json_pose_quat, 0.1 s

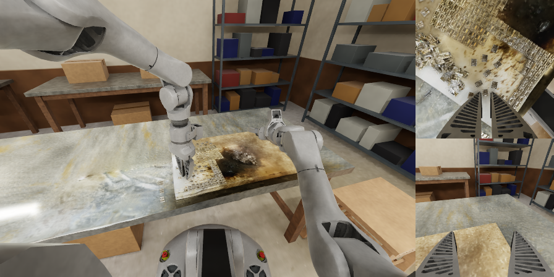R 519 -248 112, 91 -2 -42, -1 -100 2, 119. L 263 117 43, -1 -1 -100, -65 -76 1, 19. Base. Camera -235 24 547, 84 0 -55, 0 -100 0
{"right": {"position": [0.519, -0.248, 0.112], "rotation": [0.011, 0.844, -0.001, 0.536], "gripper": 0.119}, "left": {"position": [0.263, 0.117, 0.043], "rotation": [0.004, 0.939, -0.344, -0.001], "gripper": 0.019}, "base": [0.000, 0.000, 0.000]}

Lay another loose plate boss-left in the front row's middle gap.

{"left": {"position": [0.263, 0.118, 0.042]}}
